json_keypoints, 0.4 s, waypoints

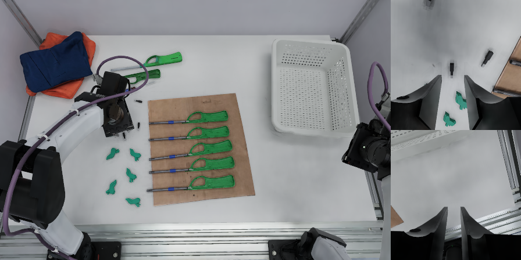R 226 -400 185, 45 -20 -87, -40 -92 1, 20. L 364 230 41, 33 10 -94, 30 -96 0, 28. Camera 10 10 870, 39 -2 -92, -1 -100 1
{"right": {"points": [171.9, -375.8, 289.1, 233.7, -381.5, 184.4, 218.0, -417.9, 184.7]}, "left": {"points": [324.8, 217.9, 153.2, 371.1, 207.7, 40.4, 357.0, 253.2, 40.6]}}

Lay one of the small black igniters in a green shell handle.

{"right": {"points": [171.5, -376.6, 288.8, 233.5, -382.2, 184.4, 218.4, -417.5, 184.4]}, "left": {"points": [330.9, 220.0, 128.4, 376.5, 209.3, 15.3, 362.5, 255.4, 15.6]}}
